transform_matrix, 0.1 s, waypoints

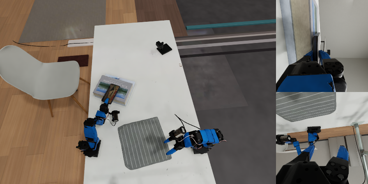R -30 -98 196, -9 82 -57, -99 -3 11, 48. L 290 237 90, 97 -23 -6, 6 -3 100, 9. Camera -158 31 997, 48 0 -88, -3 -100 -2
right matrix: -0.078 -0.993 -0.087 -0.030 -0.579 -0.026 0.815 -0.098 -0.812 0.114 -0.572 0.196; gripper: 0.048
left matrix: 0.232 0.059 0.971 0.290 0.973 -0.032 -0.230 0.237 0.018 0.998 -0.065 0.090; gripper: 0.009

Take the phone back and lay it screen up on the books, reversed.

right matrix: -0.078 -0.993 -0.088 -0.030 -0.574 -0.027 0.818 -0.098 -0.815 0.114 -0.568 0.197
left matrix: 0.224 0.034 0.974 0.292 0.975 -0.017 -0.223 0.241 0.009 0.999 -0.036 0.086; gripper: 0.000
